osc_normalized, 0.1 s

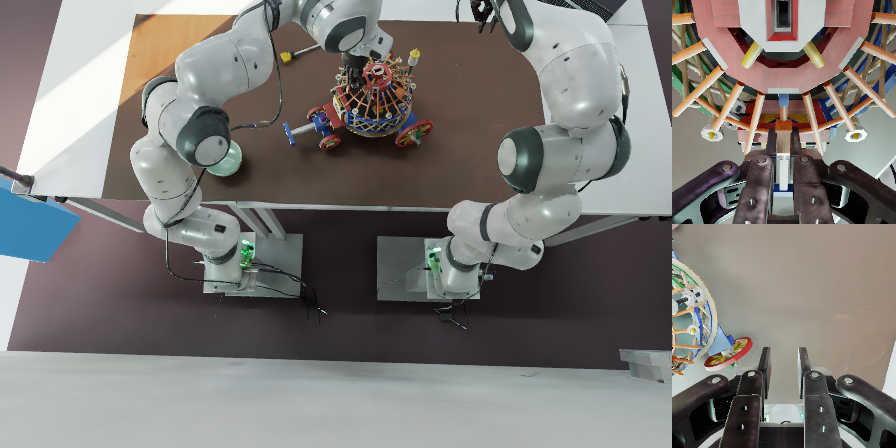R 543 -371 375, -2 -5 -100, 2 -100 5, 24. L 465 -15 221, -2 5 -100, -91 -41 0, 12. Camera -219 11 1142, 25 1 -97, 3 -100 0

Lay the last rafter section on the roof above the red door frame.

[0.000, 0.000, 0.000, 0.000, 0.000, 0.000, 0.48, 0.000, 0.001, -0.003, -0.011, -0.008, 0.007, 1.00]
